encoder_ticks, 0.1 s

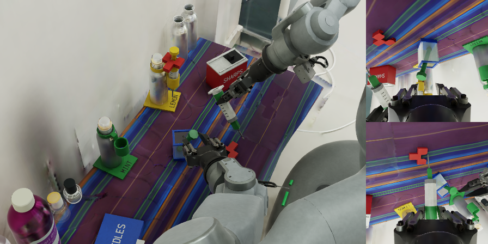R joints 17 39 -68 133 -53 -11 -68, 416 -68 173, 55 22 -80, 5 96 29, 25. L joints -30 -37 112 -120 109 20 32, 441 47 139, 65 -61 -45, 70 72 3, 37. Camera 141 676 1068, 29 -55 -78, -89 -46 0
2241,2489,1275,3556,1450,1928,1277,25,1704,1628,3325,678,3289,2274,2409,37

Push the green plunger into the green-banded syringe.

2237,2504,1248,3565,1395,1928,1265,0,1704,1628,3325,678,3289,2274,2409,38
